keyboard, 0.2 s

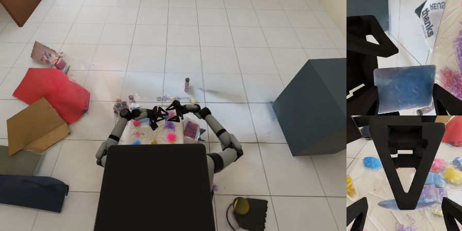R -22 1032 633, -93 34 -15, -16 -1 99, 78. L -42 1044 631, 87 48 15, -47 88 -8, 53. Camera 1420, 1 85 52, 100 -1 0

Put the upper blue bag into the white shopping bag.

L> x11
